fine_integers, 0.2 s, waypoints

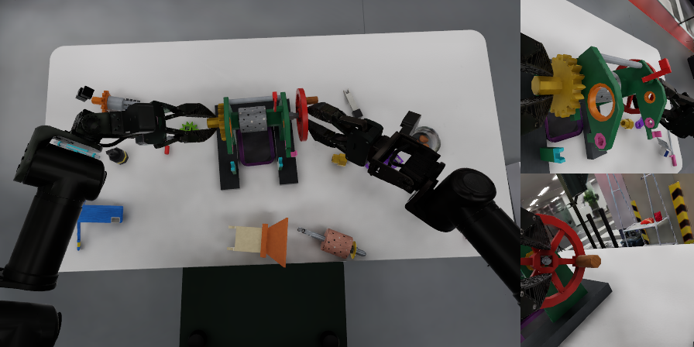R 537 -114 122, 56 74 -38, -53 -4 -85, 30. L 528 102 123, 19 -80 -56, -97 -6 -23, 22. Camera 284 -8 867, 17 1 -99, -3 -100 -1
53675,-11435,12230,-16962,9909,-1574,2967,52755,10226,12348,16637,-17656,11060,2194

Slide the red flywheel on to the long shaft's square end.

53621,-10729,12341,-16934,9892,-1586,1671,52755,10227,12347,16640,-17650,11058,820
